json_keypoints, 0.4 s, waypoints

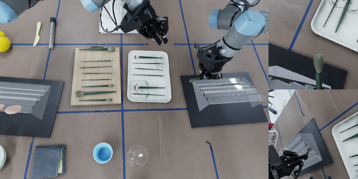R 401 155 267, 33 61 -72, -34 -63 -69, 27. L 486 361 119, 11 -13 -99, -92 -38 -5, 9. Camera 847 -13 808, -40 8 -91, 6 100 6
{"right": {"points": [361.0, 81.5, 353.8, 409.2, 169.5, 283.8, 393.0, 139.7, 251.1]}, "left": {"points": [473.1, 376.9, 237.5, 472.9, 355.8, 118.5, 499.8, 366.9, 120.0]}}

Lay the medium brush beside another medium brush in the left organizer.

{"right": {"points": [361.0, 81.5, 353.8, 409.2, 169.7, 284.1, 393.1, 139.7, 251.2]}, "left": {"points": [450.6, 469.4, 198.0, 472.6, 469.7, 79.6, 492.0, 470.4, 84.9]}}
